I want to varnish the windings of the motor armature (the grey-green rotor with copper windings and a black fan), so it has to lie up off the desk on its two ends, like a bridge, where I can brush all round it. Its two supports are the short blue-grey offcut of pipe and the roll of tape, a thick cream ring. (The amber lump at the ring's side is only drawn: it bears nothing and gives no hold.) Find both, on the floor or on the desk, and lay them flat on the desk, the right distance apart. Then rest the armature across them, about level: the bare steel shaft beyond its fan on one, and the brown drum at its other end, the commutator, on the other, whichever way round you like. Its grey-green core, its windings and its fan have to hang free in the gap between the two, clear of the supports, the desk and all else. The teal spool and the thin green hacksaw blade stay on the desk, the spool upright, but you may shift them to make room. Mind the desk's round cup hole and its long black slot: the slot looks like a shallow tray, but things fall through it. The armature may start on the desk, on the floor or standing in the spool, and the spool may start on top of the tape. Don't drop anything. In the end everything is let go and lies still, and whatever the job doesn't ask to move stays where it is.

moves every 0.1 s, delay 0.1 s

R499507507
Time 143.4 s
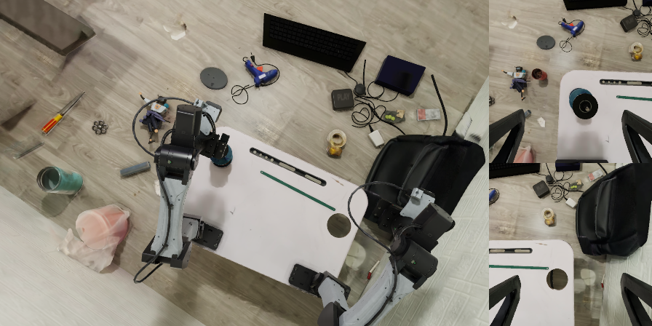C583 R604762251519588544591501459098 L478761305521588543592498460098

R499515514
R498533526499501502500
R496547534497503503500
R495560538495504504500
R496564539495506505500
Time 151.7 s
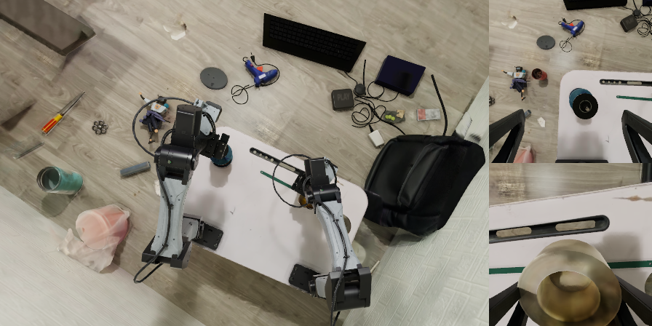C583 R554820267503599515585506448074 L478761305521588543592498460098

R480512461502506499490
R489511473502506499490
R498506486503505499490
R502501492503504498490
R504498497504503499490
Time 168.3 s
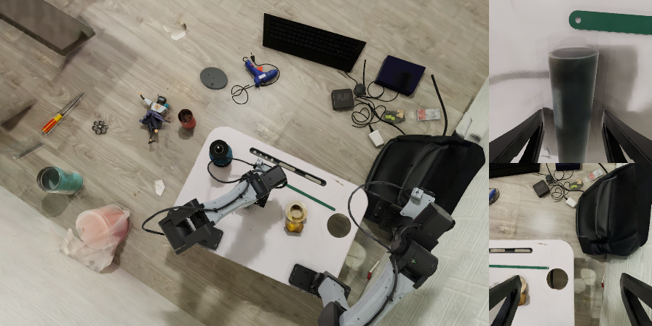C583 R604762251519588543591501459097 L510833266499600499591501459059

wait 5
L500495500
L500492500
L500485500
L502477502
L504465506507498498500
L507454511513496496500
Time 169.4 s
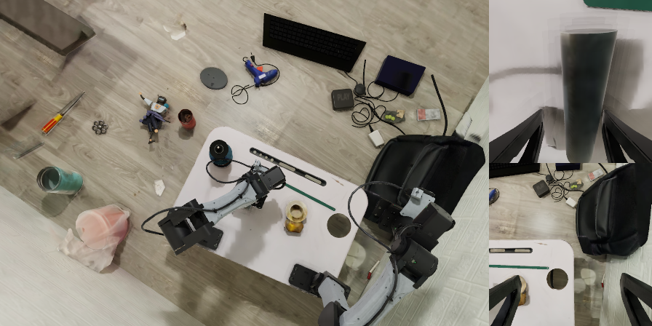C583 R604762251519588543591501459097 L506831264494600496591504459059

L499453517526490497500
L490455523537485498500
L482460526544481498505
L475465527547478499505
L469470527548477499508
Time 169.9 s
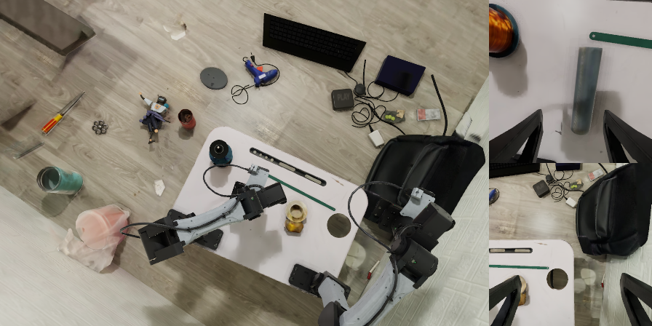C583 R604762251519588543591501459097 L505817266497596529595512470063

L469470529550476496506
L469467531552478492508
L469465532554480489505
L471465531551484487505
L474465530547488485500
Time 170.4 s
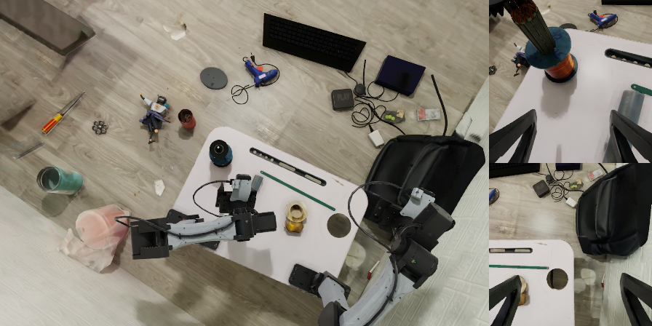C583 R604762251519588543591501459097 L493810273487566574598519501075

L481471527538492486500
L487478523530495489500
L492483516520497494500
L493485510513498499500
L495487506508499500500
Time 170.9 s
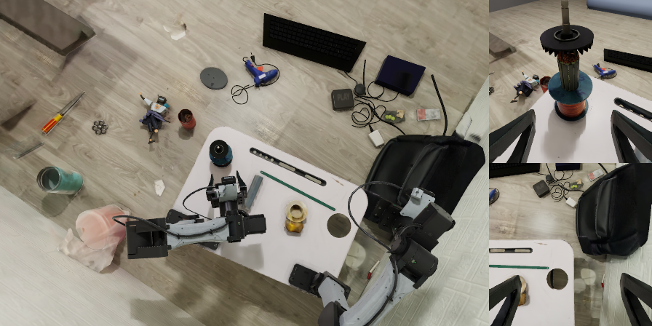C583 R604762251519588543591501459097 L487806280487538592599503513077

L496490505506499500500
L496491504505499499500
L497492504505499500500
L498493503504499500500
L498496502
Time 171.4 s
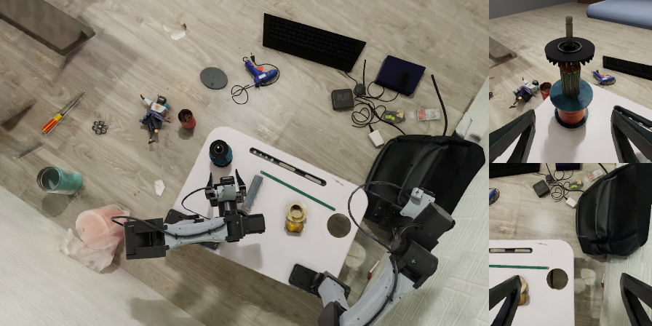C583 R604762251519588543591501459097 L487804281487533594599501513077

L499498501
hold
hold
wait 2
L498505511
L495509521
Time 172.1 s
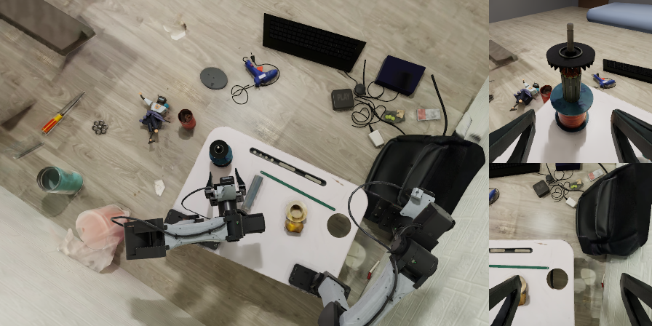C583 R604762251519588543591501459097 L487803282487531594599497514077

L489512532498502510500
L487518538495505521500
L489522532491509528500
L495523525488512528500
L504520516489513522500
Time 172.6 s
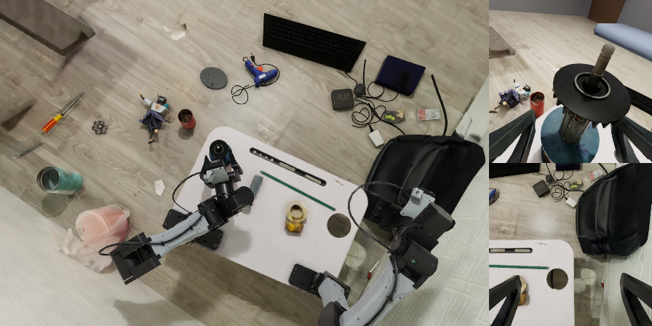C583 R604762251519588543591501459097 L482805297482526595596483523077

L508517512491511515500
L508514506493510511500
L507509502494508507500
L507507500495506505500
L507505500497505503500
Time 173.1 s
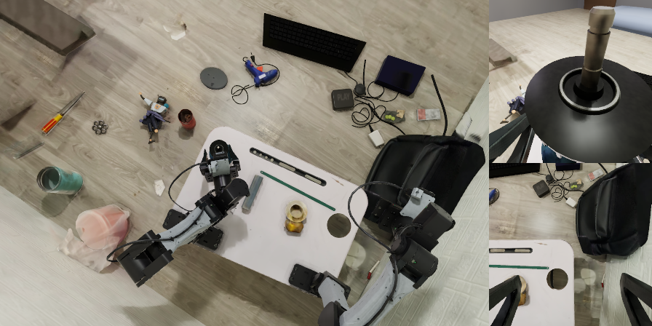C583 R604762251519588543591501459097 L481809301483530594598499518077

L507503501498504501500
L507503501498504501500
L506503500498504501500
L504501500
L503500500
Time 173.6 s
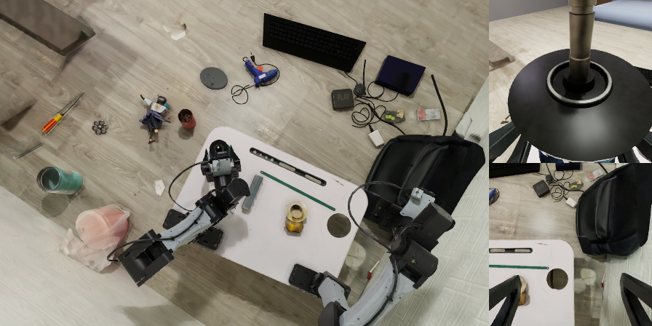C583 R604762251519588543591501459097 L482810301486532594599502514077

hold
hold
hold
L500499500500500499460
L500499500500500499460
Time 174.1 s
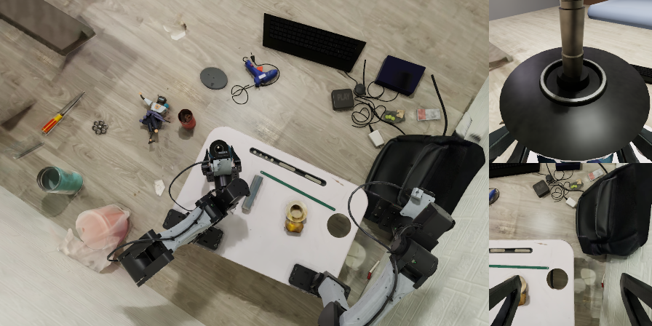C583 R604762251519588543591501459097 L483811301487532594599502513066

L500499500501500499460
L500499500501499500462
L499499500500499500469
L499499500500499500469
L499499501501499500469
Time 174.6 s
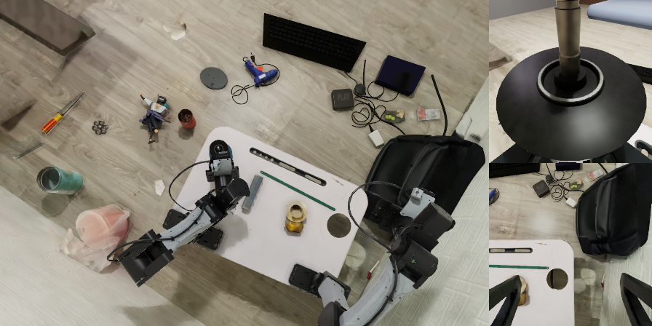C583 R604762251519588543591501459097 L483811301487532594599502513031

L499496501
L499492501
L500489502
L501485503
L502481504
L502478505
L503474506503499497490
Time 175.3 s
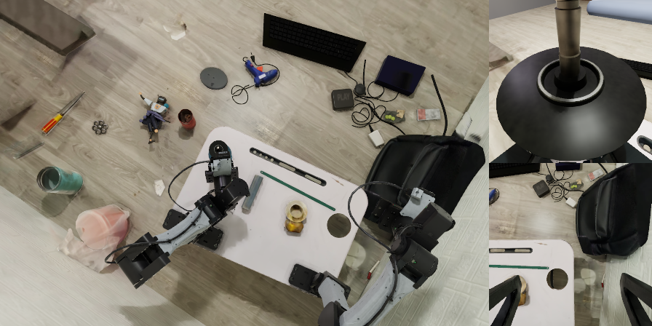C583 R604762251519588543591501459097 L483810300487535593599505512031

L503471508504498497490
L503468509506498496490
L503467509506497496490
L503467508506498496490
L503466509506498495490
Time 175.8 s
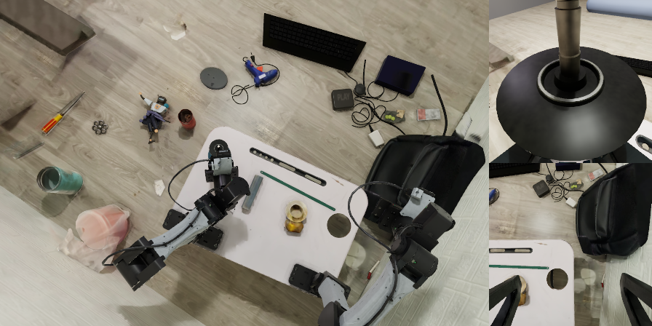C583 R604762251519588543591501459097 L483808300487537592599507511031

L503464509506498495490
L503463509506497496490
L504457508505498497490
L505451508505498498490
L516455497499501506490
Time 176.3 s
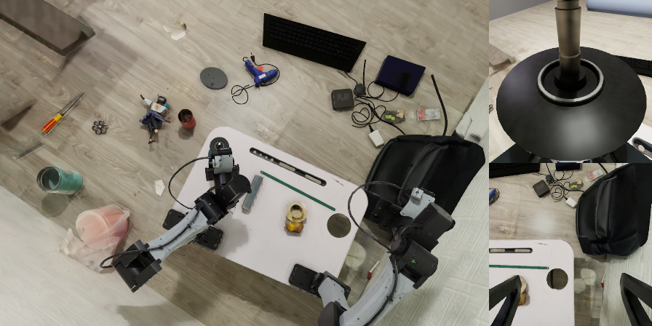C583 R604762251519588543591501459097 L483802301487538591599509511031

L527462486494504514490
L533471481490506518490
L533475483491506517490
L530478486492506515490
L530482486491507515490
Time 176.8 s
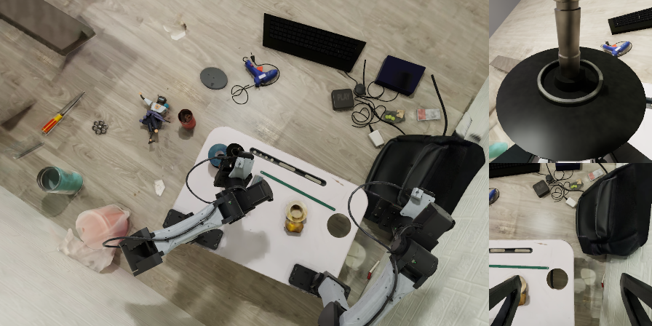C583 R604762251519588543591501459097 L491798292481554582589545491031

L530486486488510515490
L532490486486512516490
L531493486483515516490
L530496485482518518490
L528499484480520519490
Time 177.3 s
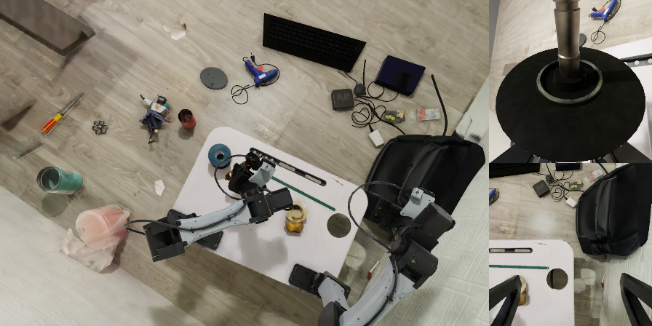C583 R604762251519588543591501459097 L500798284475567570569563464031

L528500483479522520490
L528501483477524519490
L528502482476526519490
L528503482475527518490
L528505481475529517490
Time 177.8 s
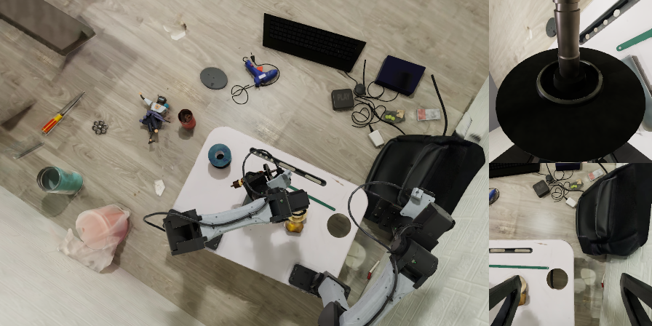C583 R604762251519588543591501459097 L509801276471579553536561429031

L528507479474530515490
L528508478473530515490
L529509477472531513490
L530512476471531512490
L531514473471532510490
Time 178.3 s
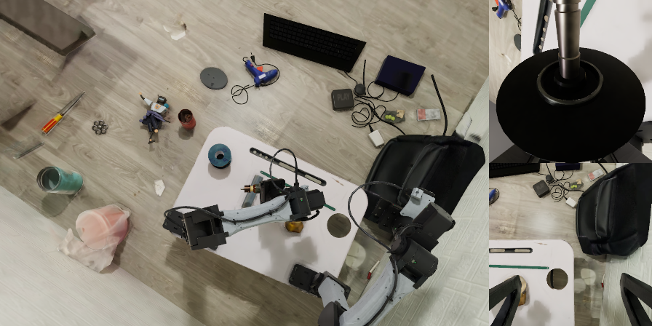C583 R604762251519588543591501459097 L518806268467588534496535406031

L532516471471531509490
L528515474476526506490
L524513477480521504490
L516506485487514501490
L512500490492508499490
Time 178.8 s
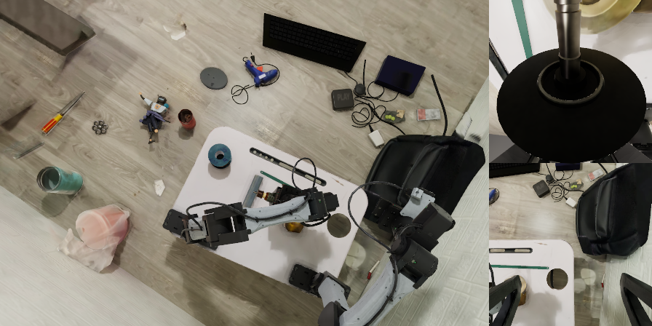C583 R604762251519588543591501459097 L526814260463591518464504407031

L509497494496504498490
L509496496498503498490
L508497496498502498490
L508497496498502498490
L505498497
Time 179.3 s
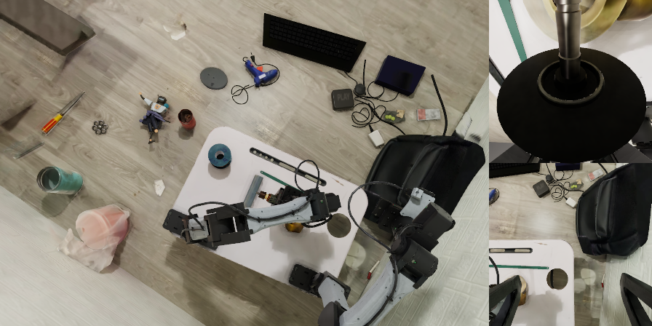C583 R604762251519588543591501459097 L528814259464592516460500409031

L503499498
hold
hold
hold
hold
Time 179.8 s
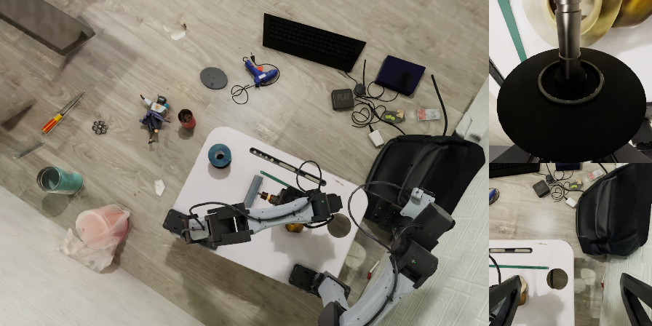C583 R604762251519588543591501459097 L529814258465593515459499409031

hold
L493504503
L487509506
L477520510
L467525512
L471522512
L479517510
L485518506
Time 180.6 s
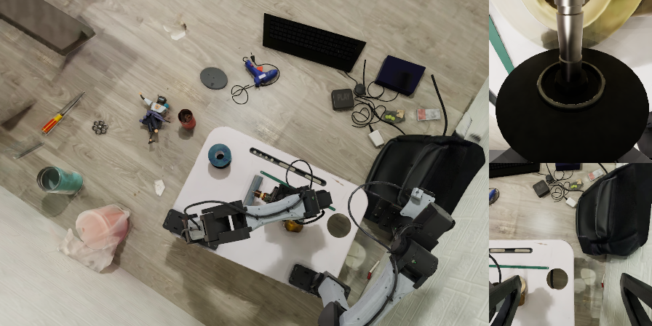C583 R604762251519588543591501459097 L524822260467593514458499409031

L484521505501499503490
L484519505501498505490
L485517504501498505490
L485515504501498505490
L485515504501498505490
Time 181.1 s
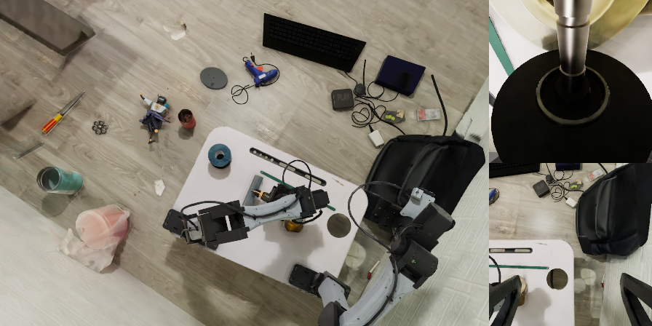C583 R604762251519588543591501459097 L524823260469594515457500410031

L485515503501498505490
L485515504501498505490
L485516504501498505490
L485518503501498505490
L485517503500498505539
L485517504500498505539
L486515503500498505529
L487512503501498504500
L487511503501498504500
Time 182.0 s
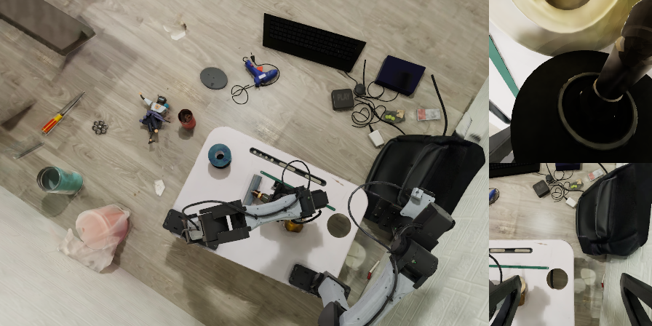C583 R604762251519588543591501459097 L523825260469594515457500410069

L487510503500498504500
L490507504500498503500
L494505503
L497503501
hold
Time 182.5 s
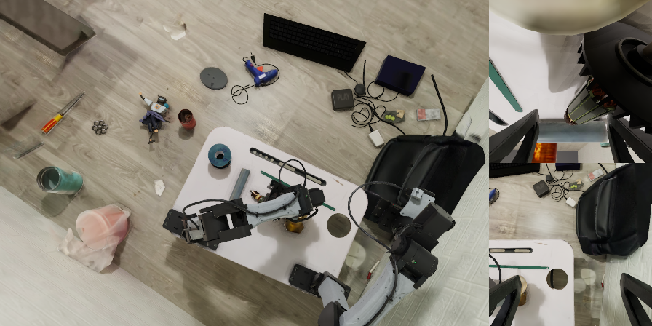C583 R604762251519588543591501459097 L520828261465593515458499409069

hold
hold
L502496499
L503492498
L507486498
L511479497
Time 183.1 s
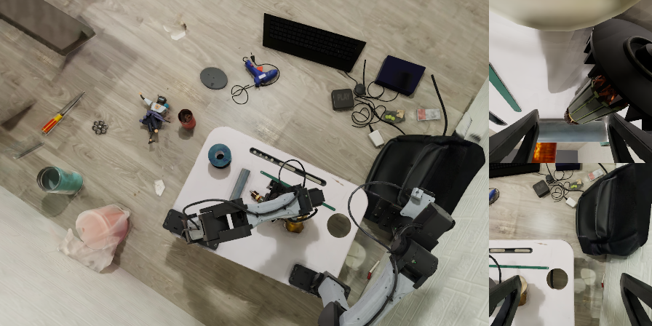C583 R604762251519588543591501459097 L519827261464592514458498409069

L519466496501500497500
L523456495501499496500
L515449493501500495500
L504447492501500495500
L497456493501500495500
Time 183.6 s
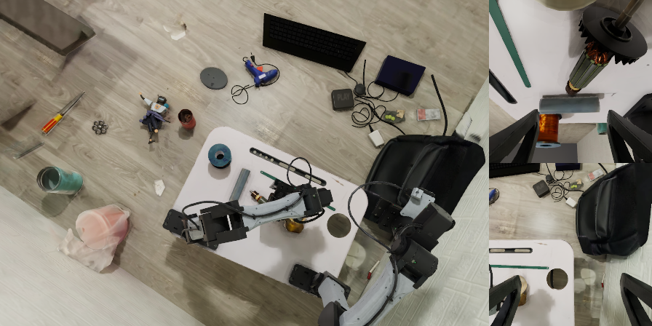C583 R604762251519588543591501459097 L521814261460591514459496409069

L499460495502500492500
L503471496502500491500
L505480497502500492500
L506485497501500493500
L506486497501500494500
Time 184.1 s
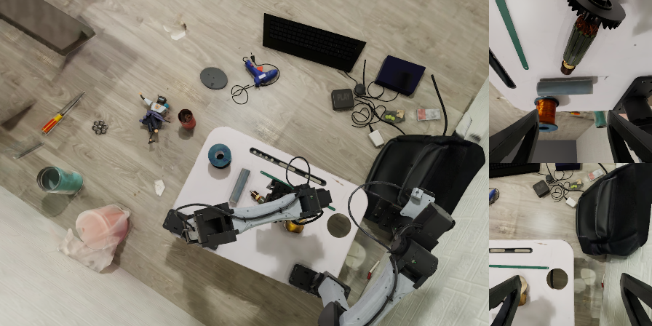C583 R604762251519588543591501459097 L518806260460591514459496409069

L506485497501500494500
L506485497501500494500
L505488497501500494500
L503492497501500496500
L501497498
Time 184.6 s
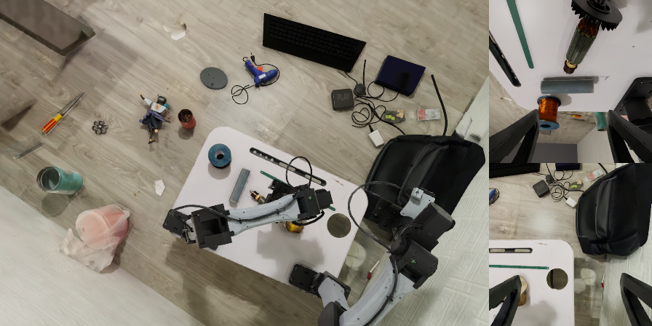C583 R604762251519588543591501459097 L520803260465592515458499409069

hold
hold
hold
L496501502501495498500
L491502505502490497500
L483504509504478493500
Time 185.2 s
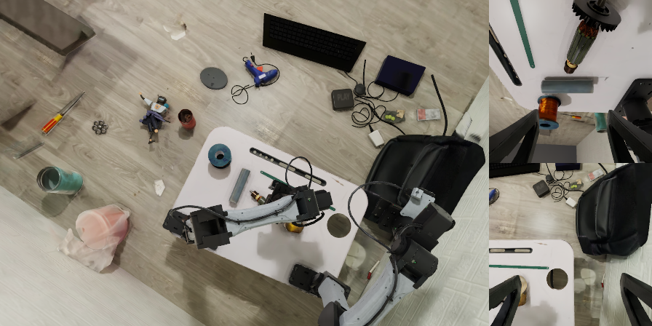C583 R604762251519588543591501459097 L520802260466593516460501408069

L476508512506468490500
L472510514506459489500
L473511512506455488500
L475512510504453489495
L476513508503452489495
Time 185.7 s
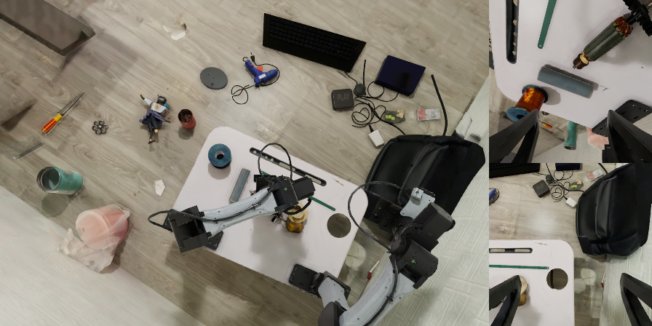C583 R604762251519588543591501459097 L513802265478597513502513401068

L477515508501451489495
L477516507500451490500
L476517507498451490500
L477518507497451490500
L478520506496455492500
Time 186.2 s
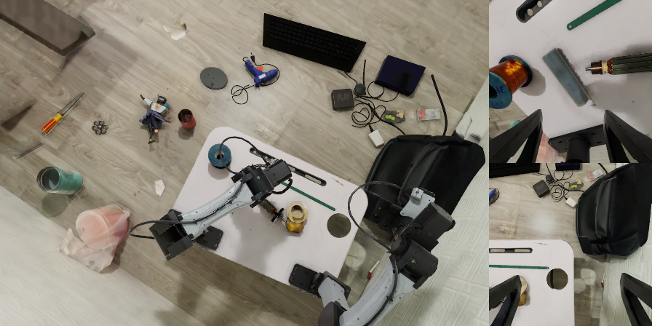C583 R604762251519588543591501459097 L505805270491599507561511422063

L480522504495459493500
L485523501494469495500
L489522499495476497500
L493517497495486499500
L493512496496491500500
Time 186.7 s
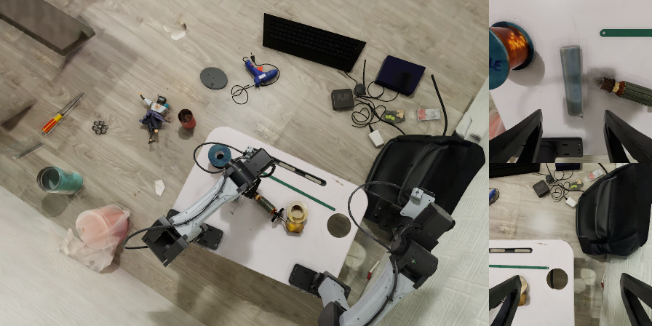C583 R604762251519588543591501459097 L500810273499600502589502455063

L494510497497495501500
L494510497497497501500
L494510498498497501500
L494510498498498501500
L495507498
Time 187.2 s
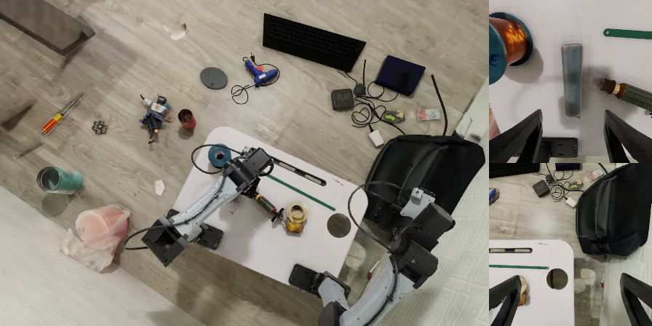C583 R604762251519588543591501459097 L499812272499600500591501459063

L498503499
hold
hold
hold
L500512499500500500487
L501523498500500500487
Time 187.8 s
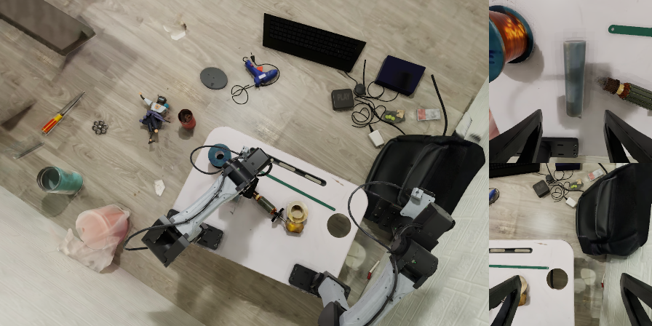C583 R604762251519588543591501459097 L499813272499600499592501460059

L500535495499500501490
L500542494
L498539494497500503500
L497533493496500504500
L499522495497501503500
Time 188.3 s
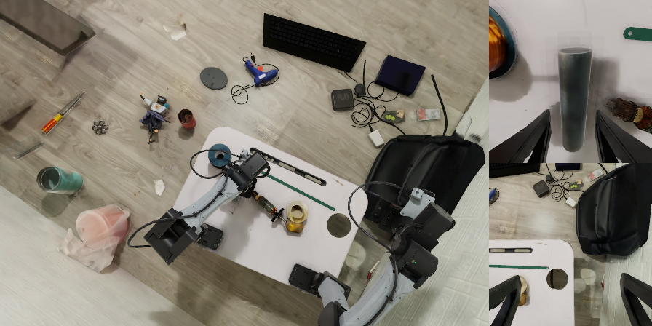C583 R604762251519588543591501459097 L499827272501600501592500461046

L499517496498501502500
L500511496
L500507496498501502500
L500504496
L500504497
